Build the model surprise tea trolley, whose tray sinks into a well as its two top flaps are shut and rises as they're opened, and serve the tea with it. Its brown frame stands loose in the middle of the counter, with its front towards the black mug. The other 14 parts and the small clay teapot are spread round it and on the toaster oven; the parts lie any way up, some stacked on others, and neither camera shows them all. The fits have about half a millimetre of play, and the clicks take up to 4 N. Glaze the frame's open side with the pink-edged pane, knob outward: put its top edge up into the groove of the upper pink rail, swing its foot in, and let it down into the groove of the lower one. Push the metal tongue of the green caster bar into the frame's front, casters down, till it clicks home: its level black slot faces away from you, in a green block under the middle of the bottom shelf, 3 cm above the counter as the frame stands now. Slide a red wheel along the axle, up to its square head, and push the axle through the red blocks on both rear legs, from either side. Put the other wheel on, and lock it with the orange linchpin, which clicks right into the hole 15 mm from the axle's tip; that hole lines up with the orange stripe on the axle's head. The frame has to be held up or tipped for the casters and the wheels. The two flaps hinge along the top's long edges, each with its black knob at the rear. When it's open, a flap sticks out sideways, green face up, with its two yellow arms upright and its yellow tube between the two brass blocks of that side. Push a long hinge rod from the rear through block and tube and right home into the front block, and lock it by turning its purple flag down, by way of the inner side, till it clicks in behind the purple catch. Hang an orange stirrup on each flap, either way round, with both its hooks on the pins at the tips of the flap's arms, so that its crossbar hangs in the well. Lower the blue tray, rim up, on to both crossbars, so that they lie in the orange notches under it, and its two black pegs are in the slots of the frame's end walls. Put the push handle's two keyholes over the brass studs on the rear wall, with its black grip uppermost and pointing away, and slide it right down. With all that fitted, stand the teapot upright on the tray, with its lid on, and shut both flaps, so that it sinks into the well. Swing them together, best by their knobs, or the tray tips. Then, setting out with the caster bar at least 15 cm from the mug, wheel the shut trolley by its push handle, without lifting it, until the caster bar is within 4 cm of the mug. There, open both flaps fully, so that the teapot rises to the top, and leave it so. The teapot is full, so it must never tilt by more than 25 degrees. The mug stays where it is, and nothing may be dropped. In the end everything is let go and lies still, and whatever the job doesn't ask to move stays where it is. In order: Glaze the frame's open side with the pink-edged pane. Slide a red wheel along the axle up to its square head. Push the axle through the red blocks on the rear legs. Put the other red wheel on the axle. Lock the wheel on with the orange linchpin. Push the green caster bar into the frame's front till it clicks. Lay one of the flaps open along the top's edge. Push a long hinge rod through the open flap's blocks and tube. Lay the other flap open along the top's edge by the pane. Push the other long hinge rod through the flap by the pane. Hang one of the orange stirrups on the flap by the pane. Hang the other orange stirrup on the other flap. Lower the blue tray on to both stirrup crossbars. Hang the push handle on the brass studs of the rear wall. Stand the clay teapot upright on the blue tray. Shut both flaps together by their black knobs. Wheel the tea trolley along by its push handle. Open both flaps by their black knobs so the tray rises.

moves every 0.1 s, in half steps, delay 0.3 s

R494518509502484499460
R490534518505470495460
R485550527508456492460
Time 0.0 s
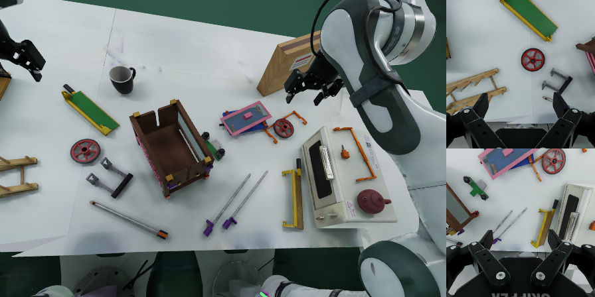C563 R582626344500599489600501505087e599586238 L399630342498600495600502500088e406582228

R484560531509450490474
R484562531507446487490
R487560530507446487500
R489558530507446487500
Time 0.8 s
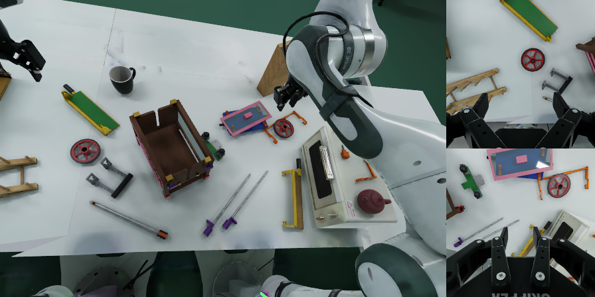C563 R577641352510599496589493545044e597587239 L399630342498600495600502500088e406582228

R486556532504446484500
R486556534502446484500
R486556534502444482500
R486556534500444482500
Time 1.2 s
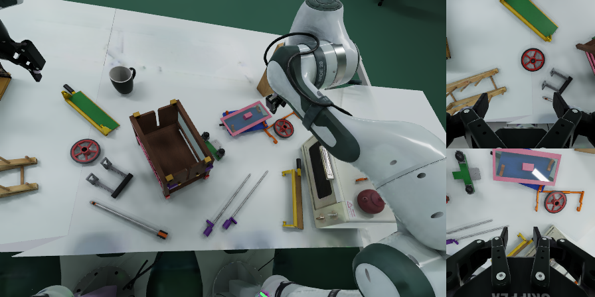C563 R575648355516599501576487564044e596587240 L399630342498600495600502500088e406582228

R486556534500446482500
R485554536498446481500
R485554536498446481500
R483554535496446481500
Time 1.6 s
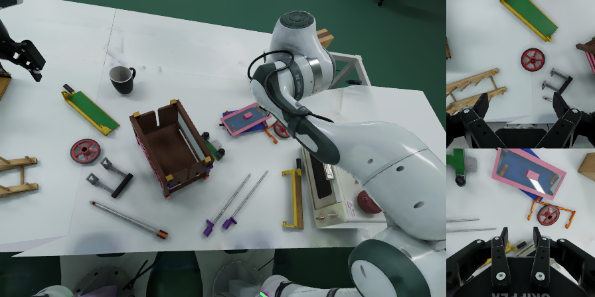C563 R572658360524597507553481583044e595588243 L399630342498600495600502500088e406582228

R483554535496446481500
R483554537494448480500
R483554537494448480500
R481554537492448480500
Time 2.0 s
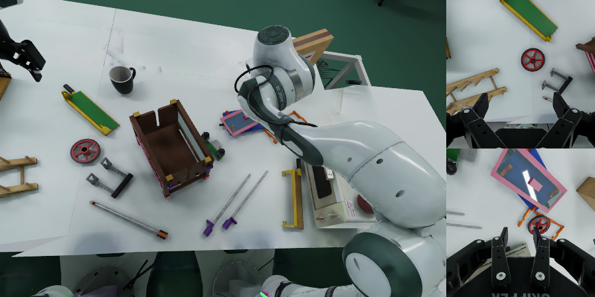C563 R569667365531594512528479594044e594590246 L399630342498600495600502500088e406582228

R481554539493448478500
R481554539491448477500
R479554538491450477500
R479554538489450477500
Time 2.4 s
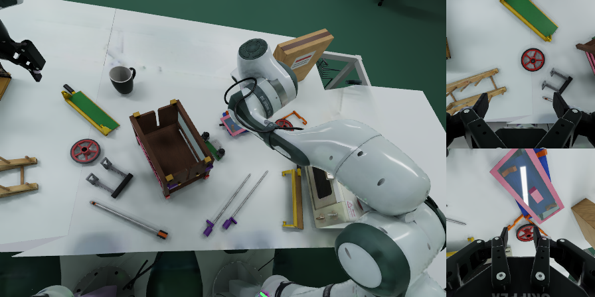C563 R567676369538591517502481598044e593593251 L399630342498600495600502500088e406582228

R478552540489450477500
R480548540489454479500
R480540540490460481500
R483532539492466484500
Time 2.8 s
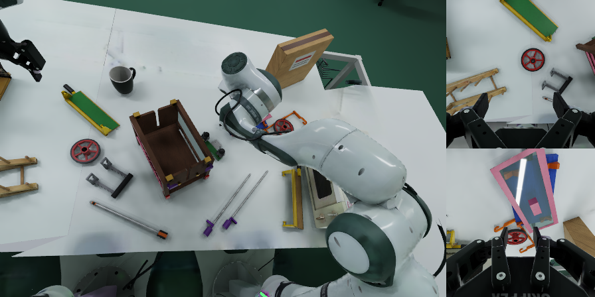C563 R564685373544587521477488597044e591597256 L399630342498600495600502500088e406582228

R486518532494476490500
R489514530494478492500
R491510529496480493500
R492510527496482491500
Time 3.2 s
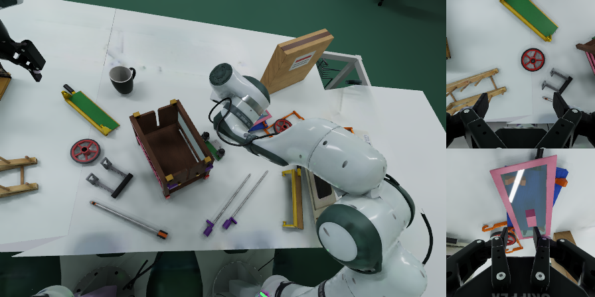C563 R562691376548584525460496592044e589600260 L399630342498600495600502500088e406582228

R490512526496482491500
R488512524496484491500
R490512524496484493500
R494508523497486493500
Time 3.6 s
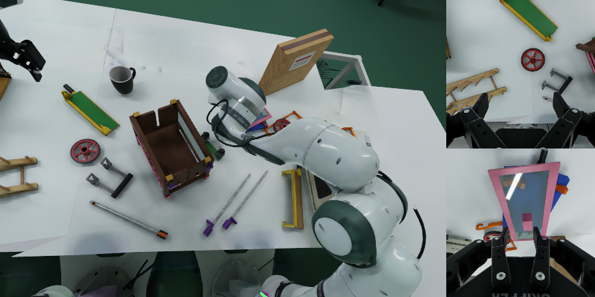C563 R562693377549583526453500588044e588602262 L399630342498600495600502500088e406582228

R497502520497490495500
R498498518499494498500
R498496516
R499494514
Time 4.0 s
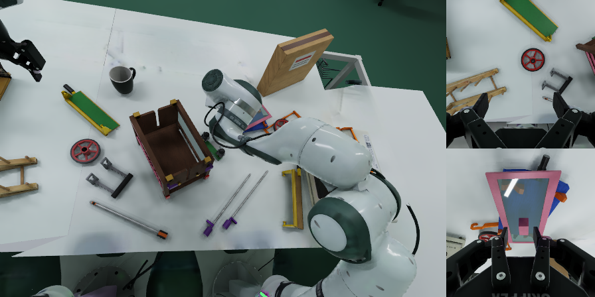C563 R561696378550582527449503586044e588604263 L399630342498600495600502500088e406582228

R499494514
R499496512
R500498508
R501500504
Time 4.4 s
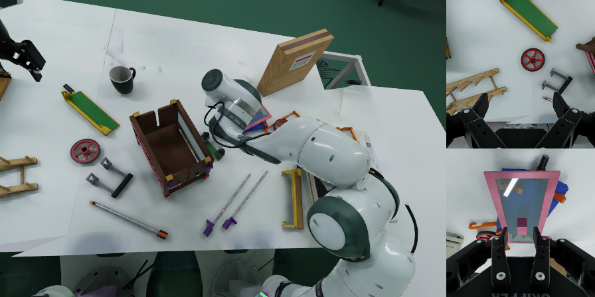C563 R560696379550582528448503585044e588604264 L399630342498600495600502500088e406582228

hold
hold
hold
hold
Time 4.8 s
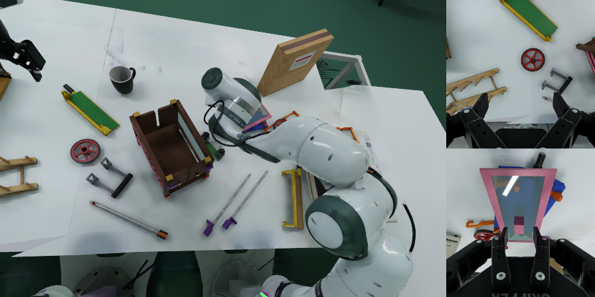C563 R560695381550582528447504585044e587605265 L399630342498600495600502500088e406582228

R515518508
R527532515
R530542520
R528546521
R520542521
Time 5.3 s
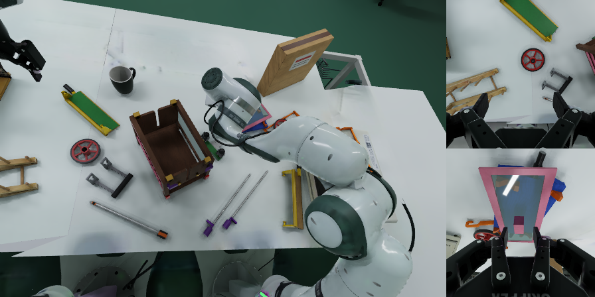C563 R561696381551582528447504585044e587606265 L399630342498600495600502500088e406582228

R516534518
R509522514
R505518512
R504516511
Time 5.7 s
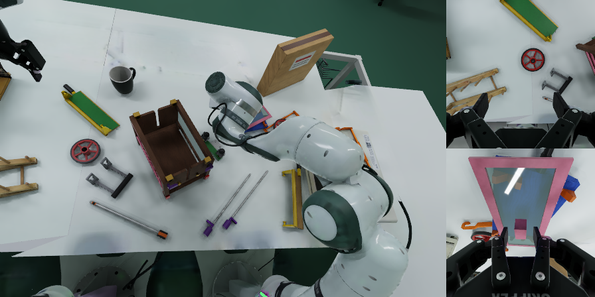C563 R566702383552581527447506585044e588608267 L399630342498600495600502500088e406582228

R505518512
R507520512
R507522512
R506520510
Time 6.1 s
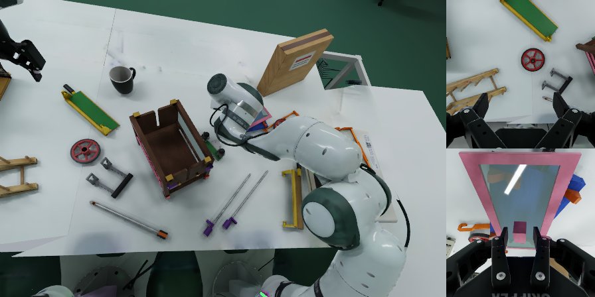C563 R567704384552581527447506585044e588609268 L399630342498600495600502500088e406582228

R502514509505500505500
R501514506
R501514504
R500514502
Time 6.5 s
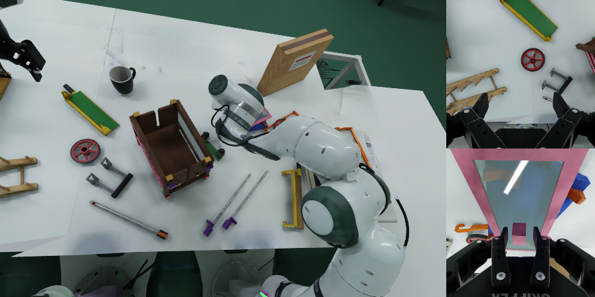C563 R568706385552581527447506584044e588610269 L399630342498600495600502500088e406582228

R500514502
R500514502
R500512500
R499512496
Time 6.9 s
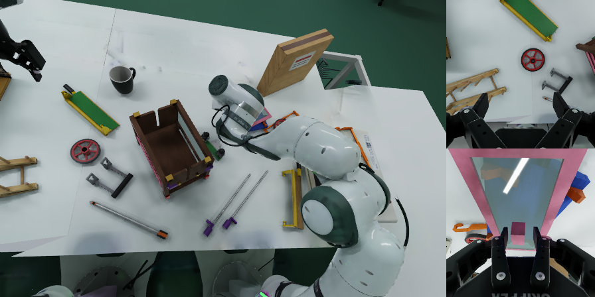C563 R569706386552581528446505584044e589610269 L399630342498600495600502500088e406582228

R499512494
R500510492
R500510492
R500510492
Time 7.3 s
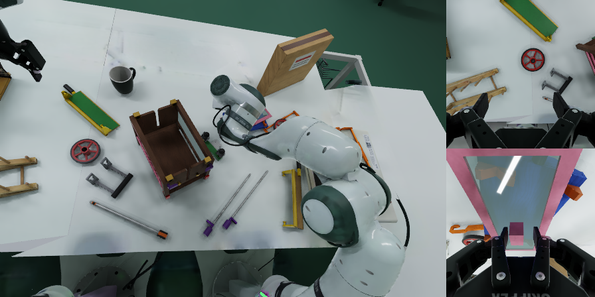C563 R569706387551581529447503585044e589610269 L399630342498600495600502500088e406582228

R500510492
R500510492498500500460
R500510492498500500460
R500510490498500500460
R501514488496500501473
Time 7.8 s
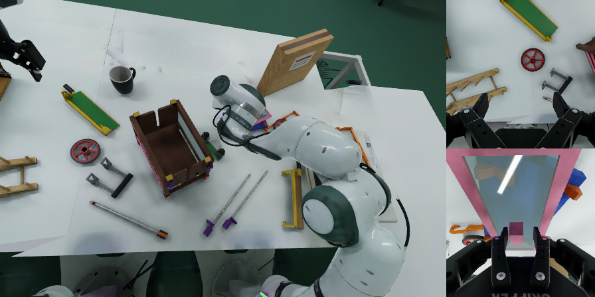C563 R569706387551581529447502585043e589610269 L399630342498600495600502500088e406582228

R499512487496500501478
R499512487496500501478
R499512487496500501478
R499512487
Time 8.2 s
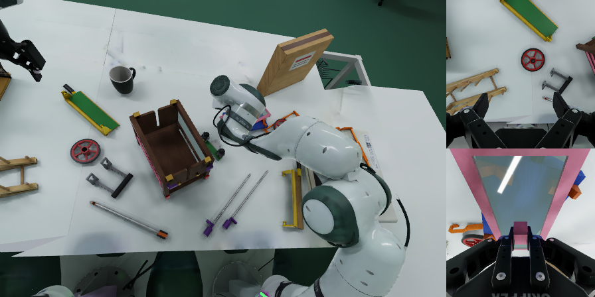C563 R569706387551581530447502585021e589610269 L399630342498600495600502500088e406582228

R499512487
R499512487
R499512487
R499472487
R499432487
R499392487
R499354487
R499368485
R500400484
R500438482494500499490
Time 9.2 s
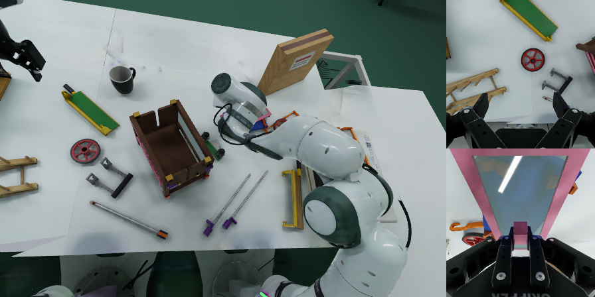C563 R569702388550581530447501585021e590609268 L399630342498600495600502500088e406582228

R500462484492500498490
R500470484492498498490
R498470489
R497472493
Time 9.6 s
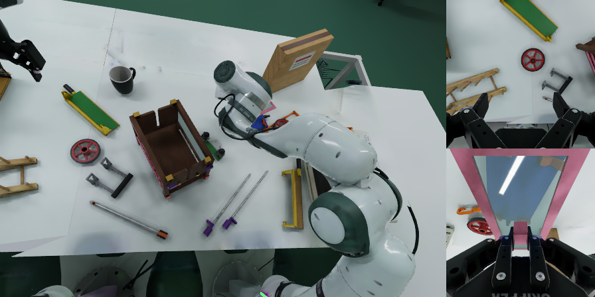C563 R569691388550581530447501585021e590605265 L399630342498600495600502500088e406582228

R499482496
R500492498
hold
R502506500
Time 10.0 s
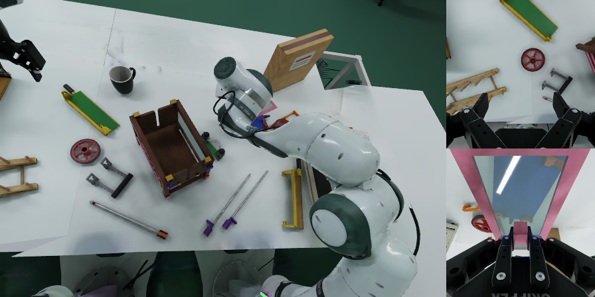C563 R568687386550582528447504584021e590604264 L399630342498600495600502500088e406582228

R502506500
R500506500
R500506500
R500506500
R500506502
R500504502
R500502502
hold
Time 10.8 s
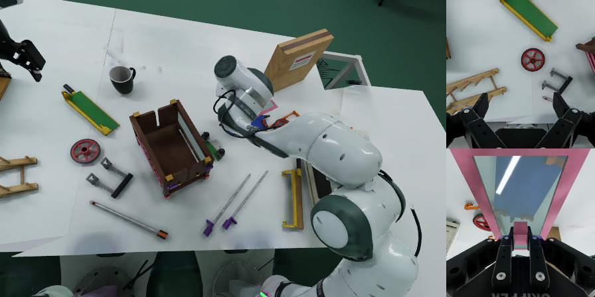C563 R569687385551582528446504584021e590604264 L399630342498600495600502500088e406582228

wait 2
R496456501501490494490
R490412498500478490490
R480370491500468484490
R472342481499462479490
R463338466498462475490
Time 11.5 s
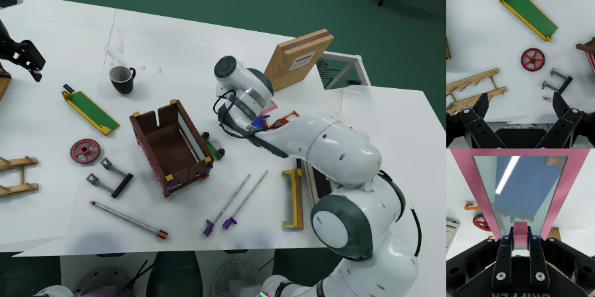C563 R568685386550581529444505583021e590602262 L399630342498600495600502500088e406582228

R455346456499462471490
R441364447499462469490
R432378441499464469490
R423392434497464469490
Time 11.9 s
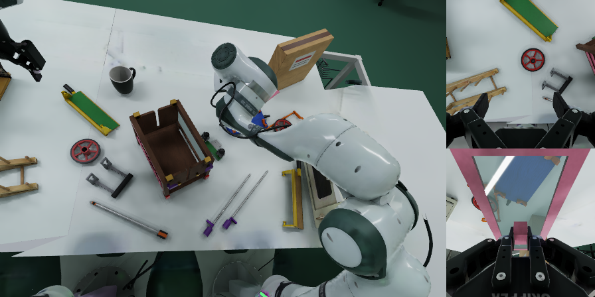C563 R561663383550578538430510571021e589597256 L399630342498600495600502500088e406582228

R418400429498464467490
R423418434499468469490
R430432438499472471490
R439442444500476473490
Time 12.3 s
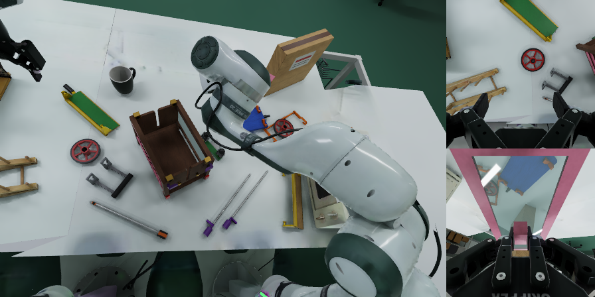C563 R550649376551573546421519558021e586593249 L399630342498600495600502500088e406582228

R442452449500478473490
R440456451500478473490
R438458450500478473490
R434462449500478473490
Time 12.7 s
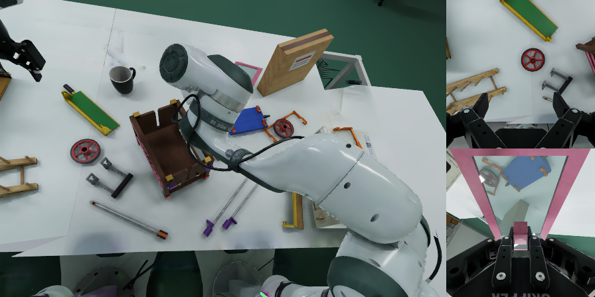C563 R537640367552568552416529545021e583591243 L399630342498600495600502500088e406582228

R432464447502480474490
R430466448502480474490
R428472450502480474490
R427478452500480473490
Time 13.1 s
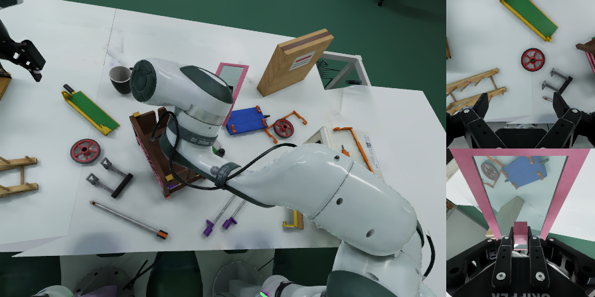C563 R525637359552563557415538535021e580591241 L399630342498600495600502500088e406582228

R426484456500480473490
R424492457500482473490
R421496459500482473490
R419498460500482475490
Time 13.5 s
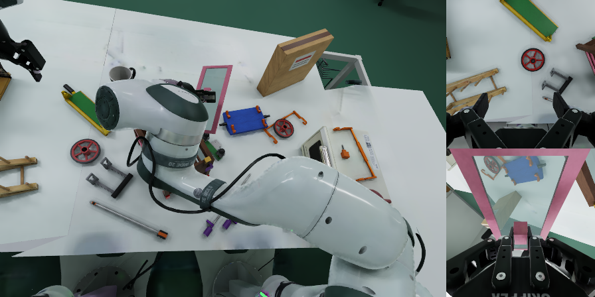C563 R514634350552558563416548526021e576591239 L399630342498600495600502500088e406582228

R417502462500484475490
R417504462500484475490
R417508462500484475490
R418514464500484473490
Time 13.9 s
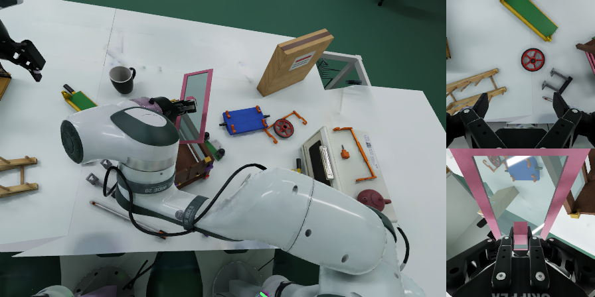C563 R501636341552551568421559516021e570593239 L399630342498600495600502500088e406582228

R418520464500484473490
R420522465500486473490
R420528465500486473490
R422532465500486473490
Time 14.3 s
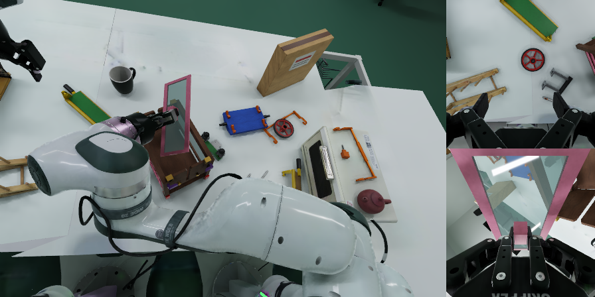C563 R491639334551546572426567509021e565596240 L399630342498600495600502500088e406582228

R424536465500488473490
R429542469500488473490
R431548471501488471490
R434550474501488471490
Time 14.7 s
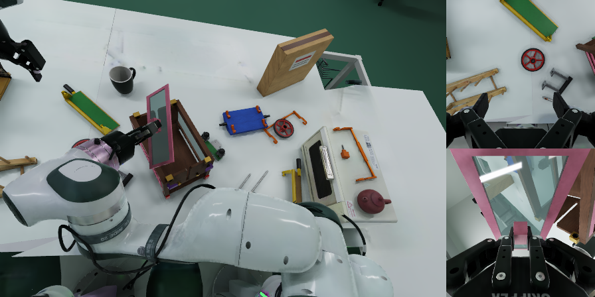C563 R479645327550541576435576502021e557601240 L399630342498600495600502500088e406582228

R440554477503490472490
R443558478503490472490
R445560479503490472490
R451564482505490470490
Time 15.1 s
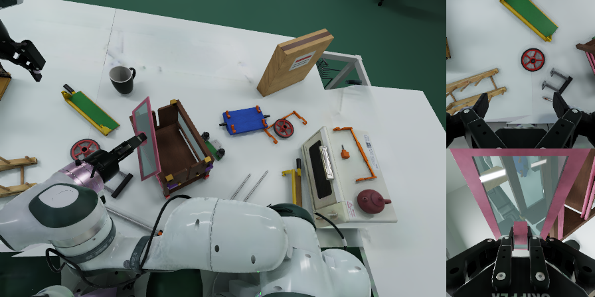C563 R469656321549535580446584496021e549609241 L399630342498600495600502500088e406582228

R456568485505490470490
R460570486505490470490
R467572490505490470490
R473570494505492470490
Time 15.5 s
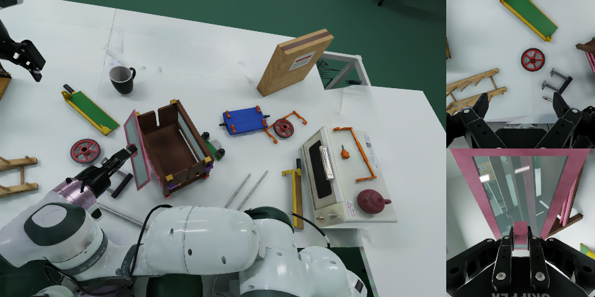C563 R462669317548530583458590492021e542616241 L399630342498600495600502500088e406582228

R478562497507492471490
R482544500506494477490
R493530504507496481490
R502518511508498485490
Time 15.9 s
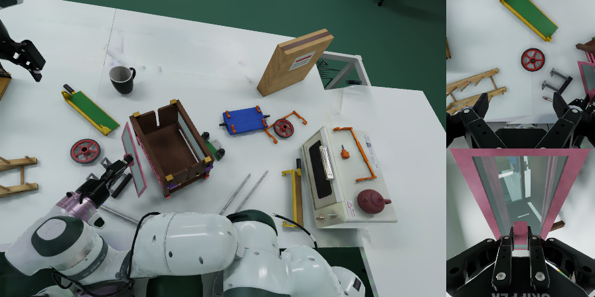C563 R459681315546525585469594489021e537622241 L399630342498600495600502500088e406582228

R507508514507498489490
R507504512509498490490
R506502510506496491490
R506502510506496491490
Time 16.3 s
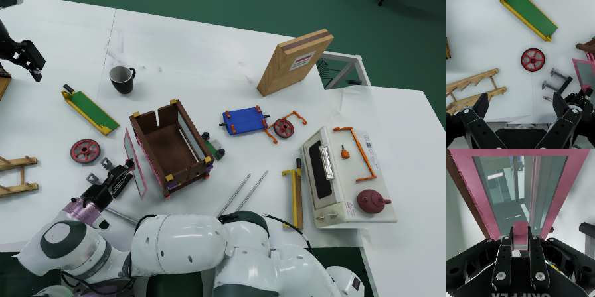C563 R459690315547522586476596488021e535627241 L399630342498600495600502500088e406582228

R506502510506494491490
R505502512508494494490
R505504512508494494490
R502500511507494496490
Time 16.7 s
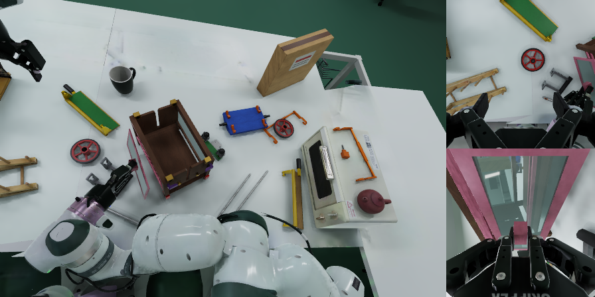C563 R461692316547521585479597488021e535628242 L399630342498600495600502500088e406582228

R498496510507494496490
R494492507507494497490
R492492506507496497490
R492490506506496499490
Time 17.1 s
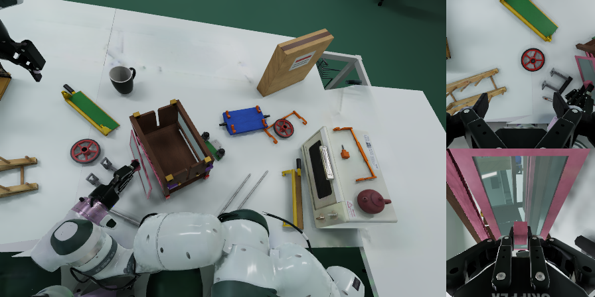C563 R462694317548520586481597488021e535628242 L399630342498600495600502500088e406582228

R492490506506496499490
R493492504504496499490
R495494503
R496496499
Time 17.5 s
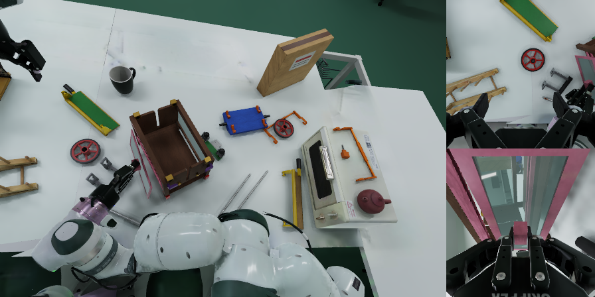C563 R462694317547519586481598489021e535628242 L399630342498600495600502500088e406582228

R499496498
hold
hold
hold
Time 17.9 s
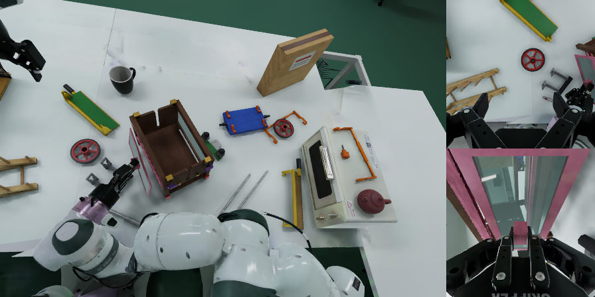C563 R461693318546517587482598490021e535628242 L399630342498600495600502500088e406582228

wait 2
R508498502502500499490
R514500501
R520500501505498497490
R524500502505498497490
R526498504
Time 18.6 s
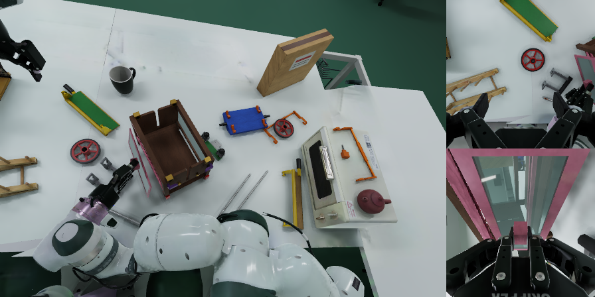C563 R462693318546517587482598490021e535628242 L399630342498600495600502500088e406582228

R527498506
R520498511
R511498515
R503498515
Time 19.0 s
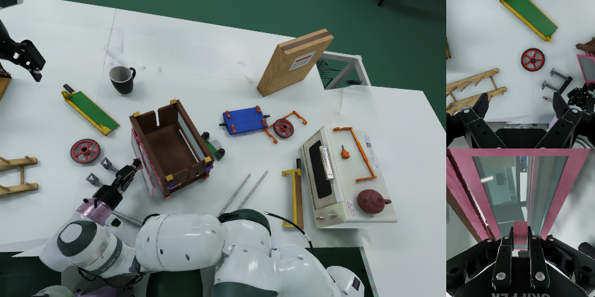C563 R464694318546514588485599492021e535627242 L399630342498600495600502500088e406582228

R496500516
R497500514
R495500511499498504490
R499500514499494504490
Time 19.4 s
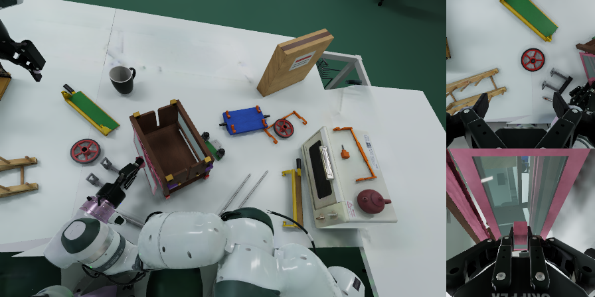C563 R466694320546514588485599492021e536626243 L399630342498600495600502500088e406582228

R503498515499490504490
R505498514499486504490
R509498513499482504490
R508496508501486502490
R508496502501488502490
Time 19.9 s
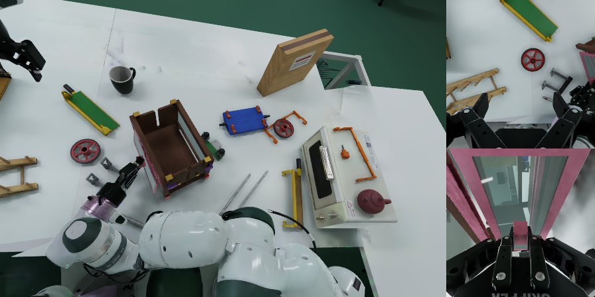C563 R466693321544514589485599492021e537625243 L399630342498600495600502500088e406582228

R504496501501492502490
R502496500
R502496500
hold
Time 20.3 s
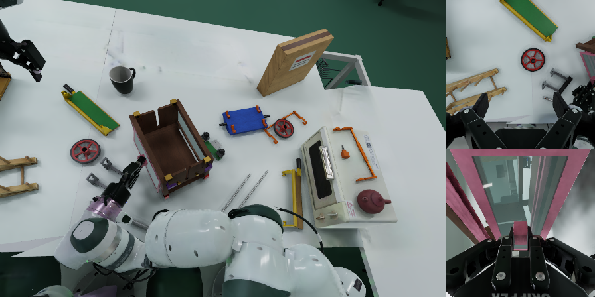C563 R467693321539513591486599492021e540621243 L399630342498600495600502500088e406582228

hold
hold
hold
hold
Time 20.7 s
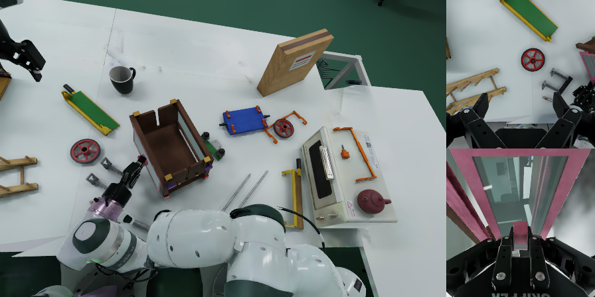C563 R467693321538513591486599492021e540620243 L399630342498600495600502500088e406582228

hold
hold
hold
hold
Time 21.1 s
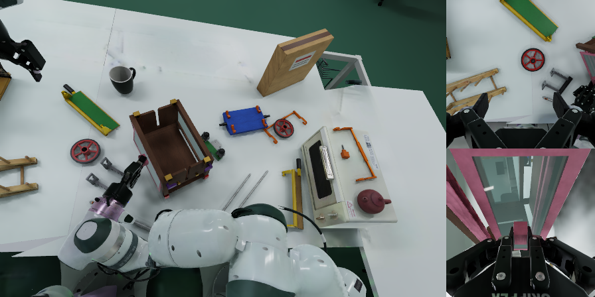C563 R467693322538513592485599492021e541620243 L399630342498600495600502500088e406582228

hold
hold
R500492500500502498490
R500482502
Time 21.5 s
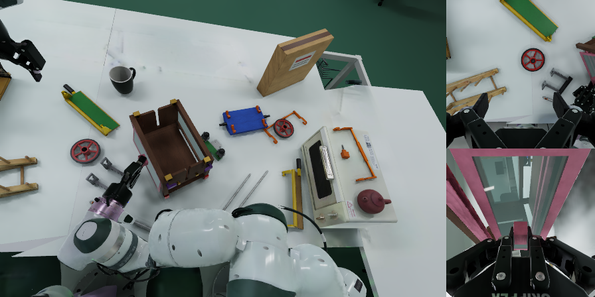C563 R467693321538513592485598492021e541619243 L399630342498600495600502500088e406582228

R501472502501504496490
R501466502
R506464501501504494490
R508464502502504492490
R510466502500504492490
R512468503500504492490
R510472500499502494490
